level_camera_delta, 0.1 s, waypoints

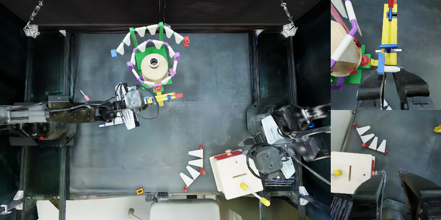R 242 557 -62, -49 85 -18, -35 -1 94, 19. L -47 689 89, 73 64 22, 29 -1 -96, 5. Camera 857, 2 100 9, 100 -2 0

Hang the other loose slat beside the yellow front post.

R499500499499499501501 L502500494501471502495
